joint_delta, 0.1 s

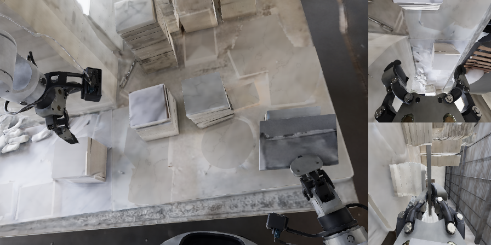R joints -124 -70 108 -114 -154 14 -34, 346 -278 106, 89 45 0, 0 0 100, 3. L joints 136 51 -133 -99 -9 -31 -60, 418 231 180, 0 0 -100, -97 -23 0, 119. Camera 193 -213 732, 34 28 -90, 9 -96 -26

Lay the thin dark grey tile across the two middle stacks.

R498490481447478463531497 L500500500500500500500501
